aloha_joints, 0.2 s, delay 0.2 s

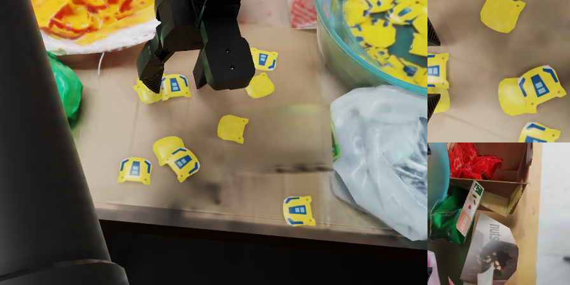R joints 3 -10 -34 -149 -7 66 43, 486 -338 286, 94 26 -24, 27 -96 1, 108. L joints 74 160 40 -69 -5 -27 -48, 529 184 25, 16 11 -98, -21 97 8, 52. Camera -10 199 702, 54 -7 -84, -4 -100 6
[1.292, 2.798, 0.705, -1.207, -0.082, -0.466, -0.839, 0.48, 0.057, -0.173, -0.591, -2.599, -0.129, 1.148, 0.744, 1.00]

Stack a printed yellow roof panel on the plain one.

[1.313, 2.798, 0.700, -1.205, -0.095, -0.452, -0.822, 0.47, 0.057, -0.173, -0.591, -2.599, -0.129, 1.148, 0.744, 1.00]
